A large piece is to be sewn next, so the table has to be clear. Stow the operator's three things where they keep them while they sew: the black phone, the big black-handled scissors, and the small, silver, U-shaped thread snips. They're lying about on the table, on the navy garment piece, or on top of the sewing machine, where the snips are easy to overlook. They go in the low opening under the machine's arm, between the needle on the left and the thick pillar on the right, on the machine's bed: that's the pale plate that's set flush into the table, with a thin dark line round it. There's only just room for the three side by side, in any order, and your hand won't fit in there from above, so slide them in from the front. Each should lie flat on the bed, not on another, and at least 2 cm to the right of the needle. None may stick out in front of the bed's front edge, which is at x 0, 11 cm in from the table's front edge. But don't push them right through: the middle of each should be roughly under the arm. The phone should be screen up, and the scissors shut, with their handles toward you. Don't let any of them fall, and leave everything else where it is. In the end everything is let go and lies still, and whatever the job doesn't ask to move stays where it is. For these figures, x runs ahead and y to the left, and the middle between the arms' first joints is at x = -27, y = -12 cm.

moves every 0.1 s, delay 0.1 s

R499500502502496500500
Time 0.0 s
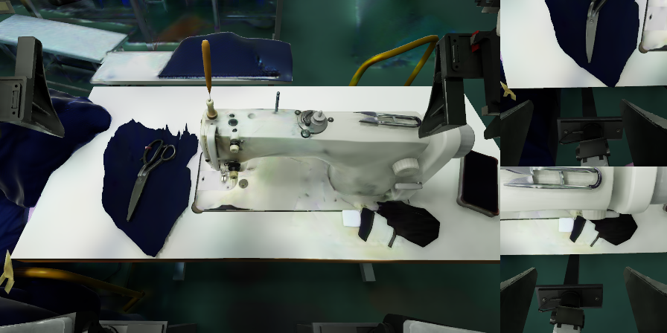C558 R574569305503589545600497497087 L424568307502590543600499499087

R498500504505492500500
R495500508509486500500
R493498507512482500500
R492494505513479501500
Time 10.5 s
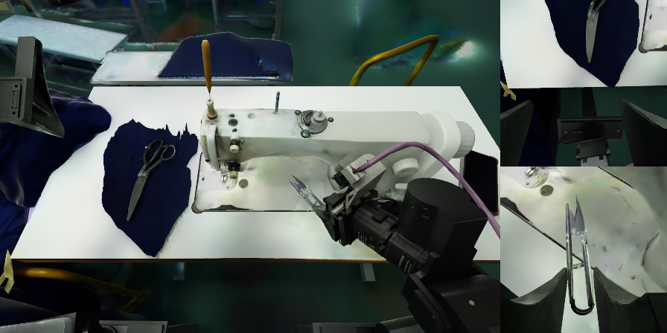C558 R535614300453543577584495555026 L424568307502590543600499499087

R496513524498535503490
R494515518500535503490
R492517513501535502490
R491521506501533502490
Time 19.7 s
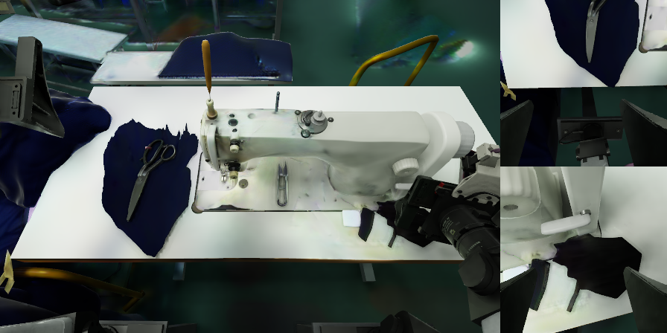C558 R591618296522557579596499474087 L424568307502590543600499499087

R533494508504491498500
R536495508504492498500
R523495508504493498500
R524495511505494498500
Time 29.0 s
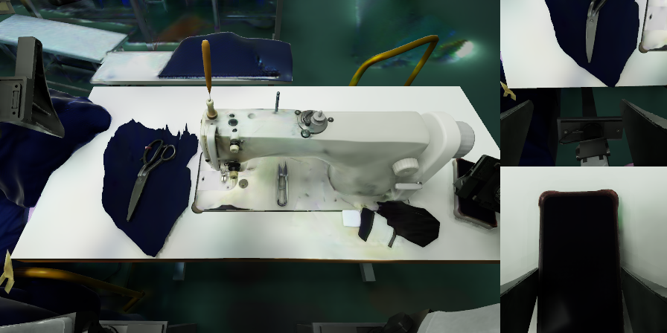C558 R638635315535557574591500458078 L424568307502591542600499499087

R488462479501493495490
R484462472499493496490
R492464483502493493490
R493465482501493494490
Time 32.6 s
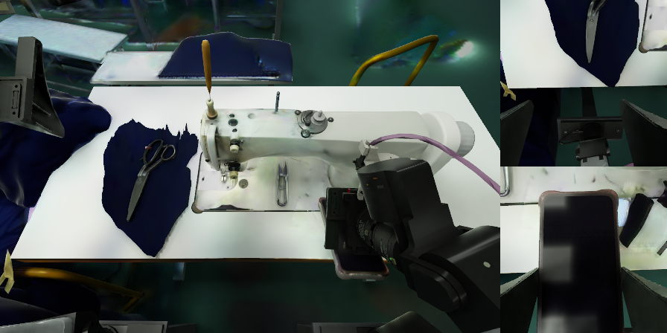C558 R546619287504580559600498496078 L424568307502591542600499499087

R476510515518506499490
R482509513518507498490
R494513512519508498490
R503515515523507498490
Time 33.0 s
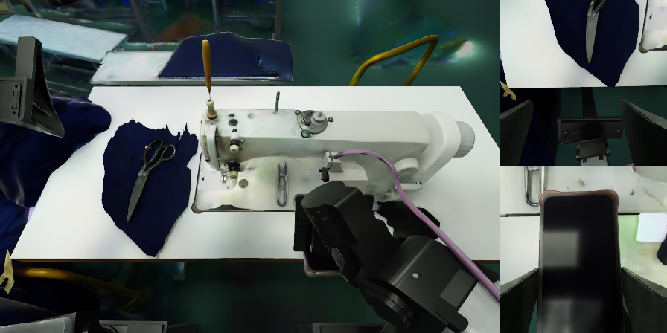C558 R536626290502570571600499498078 L424568307502591542600499499087

R511516515523506497490
R517515513521504496490
R517507513517502495490
R516503512513499494490
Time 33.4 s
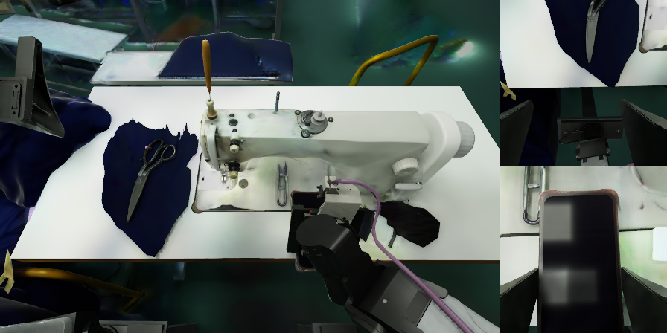C558 R537634294502556583600502496078 L424568307502591542600499499087

R512498517510500495490
R510498520507501495490
R506500521504500495490
R504500520503500496490
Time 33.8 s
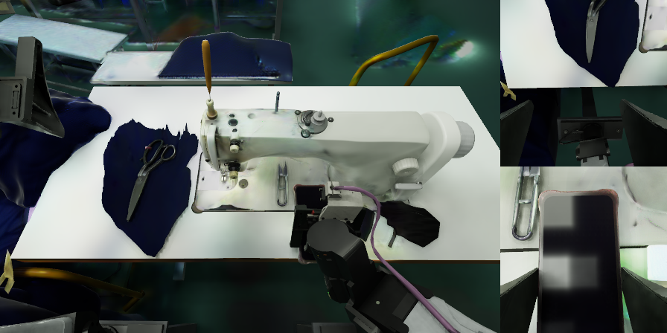C558 R539636299503547588600500496078 L424568307502591542600499499087

R503499515503499497490
R502497514503499498490
R502496514503500499490
R502497514503500499490
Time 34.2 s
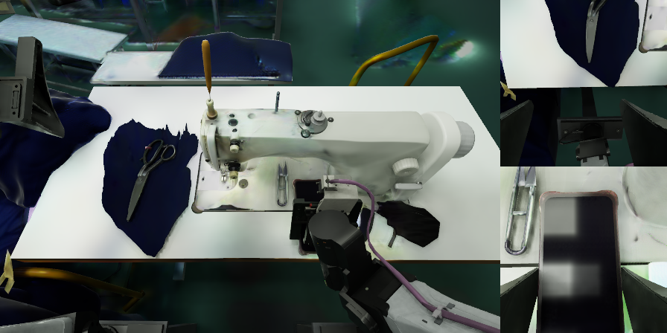C558 R540637303503546589600498497079 L424568307502591542600499499087

R501496514503500499490
R501495513503500499490
R501496512
R501497513503500500490
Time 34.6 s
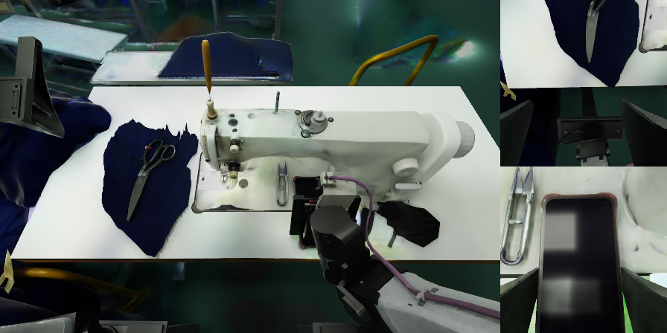C558 R540638306504545589600498497078 L424568307502591542600499499087

R500497511
R500497507
R500497505
R500497505
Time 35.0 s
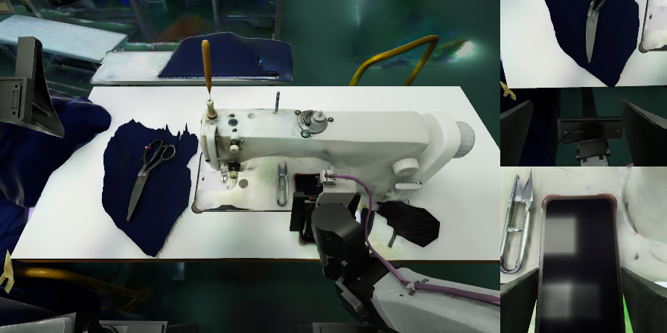C558 R540638308504543590600498497078 L424568307502591542600498499087

R500497505
R500497505
R500497504
R500497504
R499497504
R499497504
R499497504
R499497504
R499497503
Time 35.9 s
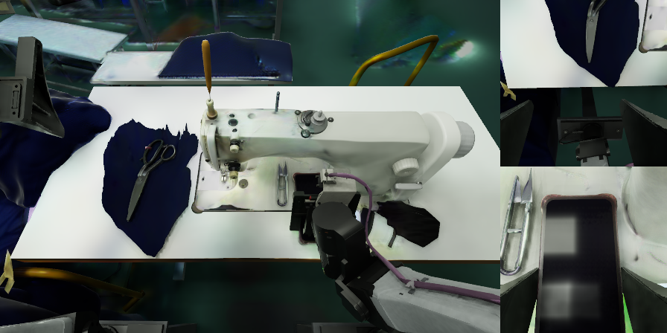C558 R540638308503543590600498497078 L424568307502591542600498499087

R499497502
R499497502
R499497502
R499497502501501500514
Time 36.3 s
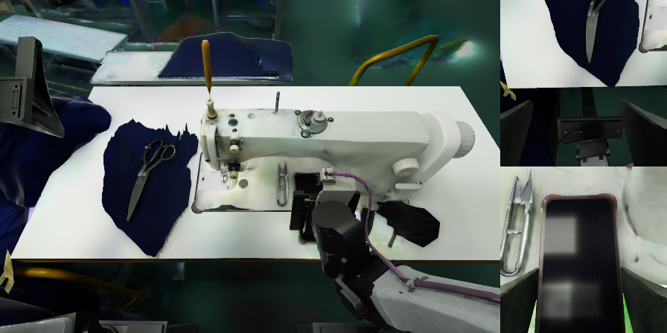C558 R540638308504543590600498497078 L424568307502591542600498499087

R499497502501501500510
R500497501501501500509
hold
hold
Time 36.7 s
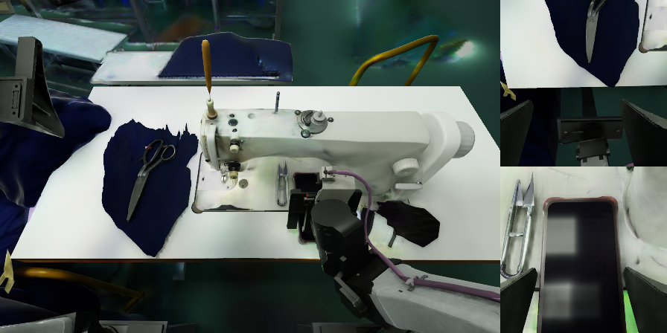C558 R540637309504543590600498497087 L424568307502591542600498499087

hold
R500493502503501501500
R499487504504500503500
R498482505506500504500
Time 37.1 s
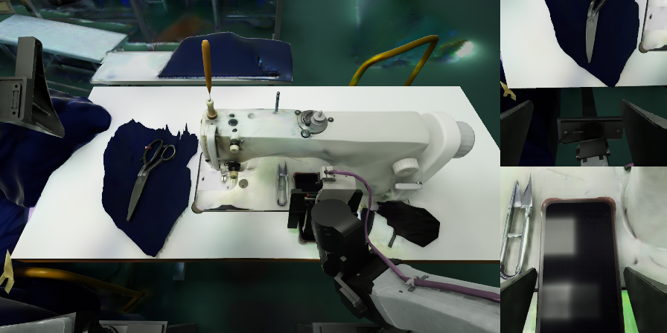C558 R540636309504542591600498496087 L424568307502591542600498499087

R496479506508499505500
R496484501505499503500
R498489496
R499492488499500501500
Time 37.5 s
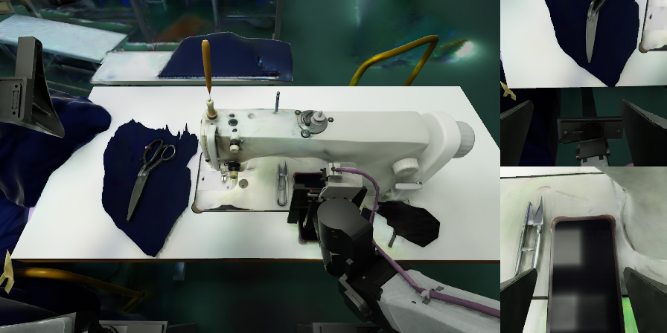C558 R540631310503537593600502496087 L424568307502591542600498499087

R499493483498500501500
R497492481499500503500
R497492481499500504500
R498496479498501504500
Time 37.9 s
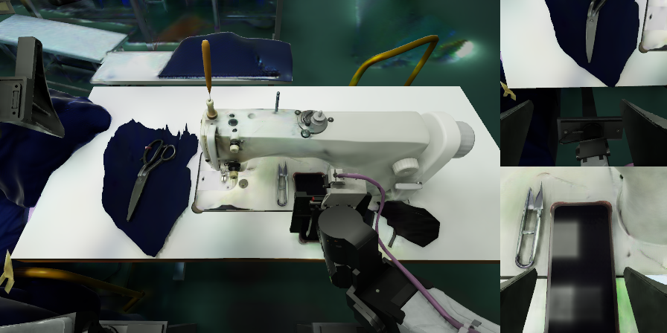C558 R540630303502541591600500498087 L424568307502591542600498499087

R498498479498501504500
R498498487500502504500
R499499489500502504500
R500503488498502502500
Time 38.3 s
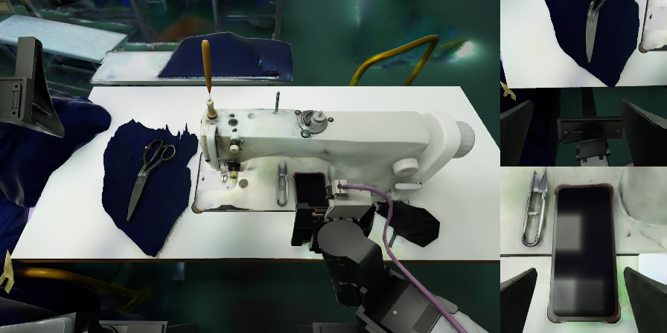C558 R540629297501544590600501498087 L424568307502591542600498499087

R499503488499502502500
R499502490499502503500
R500501492500502503500
R500502493500502503500
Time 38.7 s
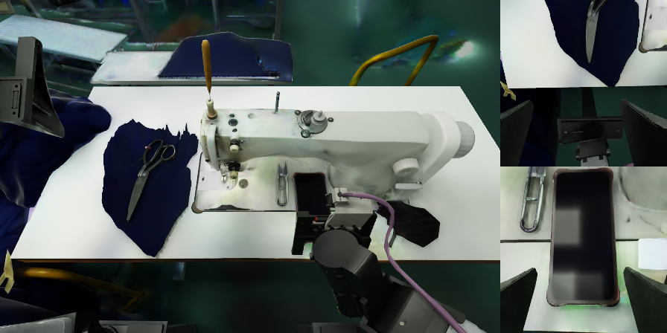C558 R540630293501546589600501498087 L424568307502591542600498499087

R499505493
R500507493499501501500
R501507494
R502507496
